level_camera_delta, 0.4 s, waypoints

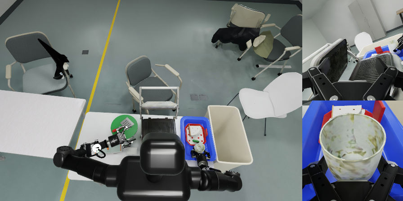R 427 1358 422, 9 51 85, 99 0 -10, 83. L -94 1089 446, 91 0 40, 35 50 -79, 87. Camera 1423, 2 84 55, 100 -2 0

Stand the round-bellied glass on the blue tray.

R497512497499500501460 L500500500500500500501
